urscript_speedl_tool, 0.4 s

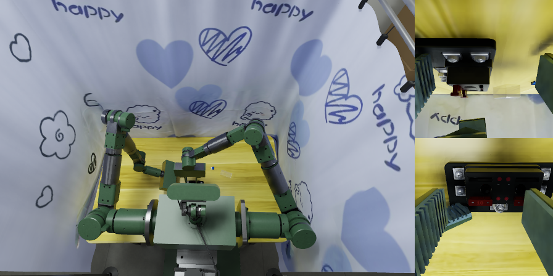R -93 1191 431, -1 99 -11, 100 1 -3, 50. L -121 1231 441, 80 60 -2, 3 0 100, 66. Camera 1252, 0 86 50, 100 1 0

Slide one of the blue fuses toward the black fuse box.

speedl(in_tool([-0.002, 0.001, -0.011, 0.00, 0.00, 0.00]), a=5) # right
rq_move(108) # right
speedl(in_tool([0.000, 0.000, 0.000, 0.00, 0.00, 0.00]), a=5) # left
rq_move(58) # left
